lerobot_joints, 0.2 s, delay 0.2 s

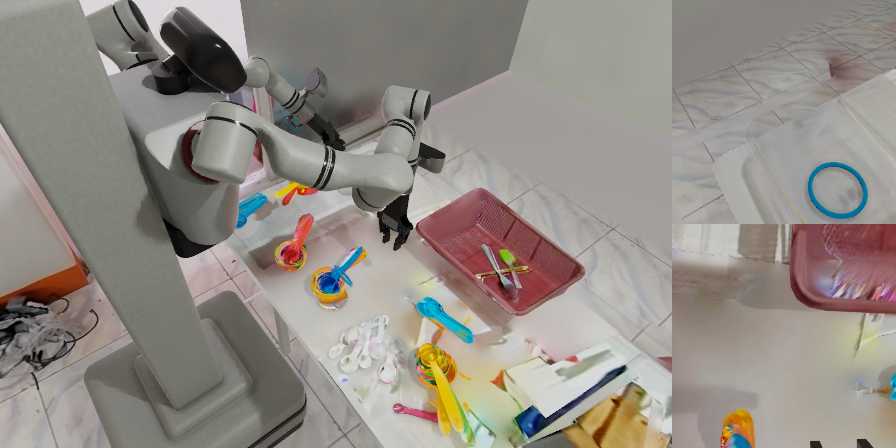R joints 49 86 -106 -74 -122 -112 209, 313 -297 135, -15 -14 -98, 8 -99 13, 28. L joints -26 -110 104 86 146 56 -176, 463 99 95, 55 -36 -76, -55 -83 0, 21. Camera -220 -798 966, 41 55 -73, 80 -60 0
{"right_j1.pos": 48.9, "right_j2.pos": 86.4, "right_j3.pos": -106.3, "right_j4.pos": -74.4, "right_j5.pos": -122.2, "right_j6.pos": -112.2, "right_j7.pos": 208.9, "right_grip.pos": 44, "left_j1.pos": -26.1, "left_j2.pos": -109.8, "left_j3.pos": 104.4, "left_j4.pos": 86.1, "left_j5.pos": 146.2, "left_j6.pos": 56.1, "left_j7.pos": -176.3, "left_grip.pos": 33}

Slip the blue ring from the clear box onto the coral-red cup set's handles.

{"right_j1.pos": 48.9, "right_j2.pos": 86.4, "right_j3.pos": -106.3, "right_j4.pos": -74.4, "right_j5.pos": -122.2, "right_j6.pos": -112.2, "right_j7.pos": 208.9, "right_grip.pos": 45, "left_j1.pos": -27.6, "left_j2.pos": -109.9, "left_j3.pos": 105.3, "left_j4.pos": 85.0, "left_j5.pos": 144.8, "left_j6.pos": 56.5, "left_j7.pos": -175.4, "left_grip.pos": 32}
